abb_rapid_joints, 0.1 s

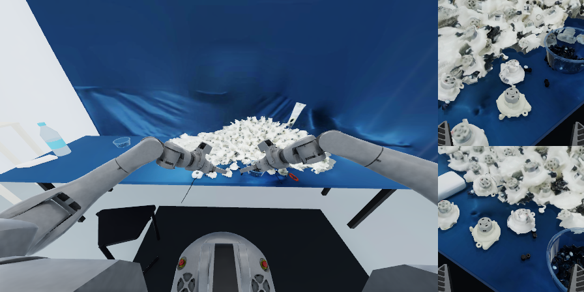R joints -34 -71 -38 -125 93 -53 -23, 426 -148 129, 58 36 -73, 53 -85 0, 119. L joints 41 50 33 -125 -80 61 24, 427 43 121, 58 -46 -67, -62 -79 0, 119. Base. Camera -120 23 589, 86 1 -51, 1 -100 0
T_ROB_R: MoveAbsJ [-34.3,-70.7,-38.2,-125.3,93.5,-53.0,-23.4], vmax, fine, tool0;
T_ROB_R: g_MoveTo 118.7;
T_ROB_L: MoveAbsJ [40.9,50.5,32.9,-124.5,-79.6,60.6,24.3], vmax, fine, tool0;
T_ROB_L: g_MoveTo 119.0;
Set_base [0.0,0.0,0.0];

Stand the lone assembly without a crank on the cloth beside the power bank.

Set_base [10.0,0.6,-0.3];
